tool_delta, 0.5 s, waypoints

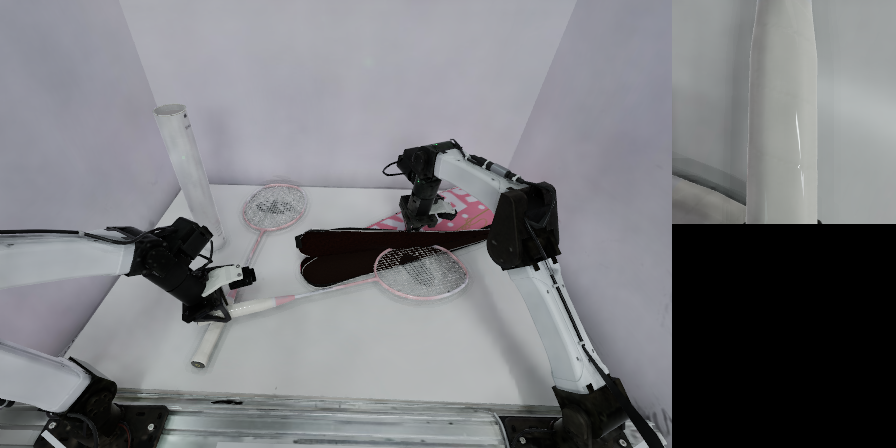R 210 587 645, -4 99 11, -19 -12 98, 2. L -232 596 393, 40 91 9, 34 -6 -94, 25. Camera 658, 1 66 75, 100 -1 0

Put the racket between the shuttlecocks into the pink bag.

R499501494500499501498 L570461536514508492475
